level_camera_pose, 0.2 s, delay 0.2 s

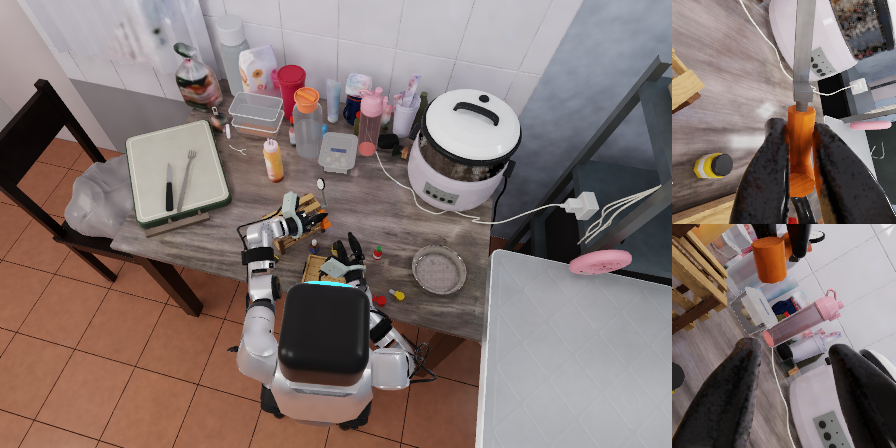R 44 1025 549, -21 -5 98, 53 -84 8, 41. L -21 1000 614, 77 35 53, 55 -79 -28, 15. Camera 1191, 2 86 51, 100 -2 0
R511756387479495598553416508041 L495750404577535553555421472015

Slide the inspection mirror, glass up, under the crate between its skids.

R517759382466521592562431538042 L486755393575556536566438458000
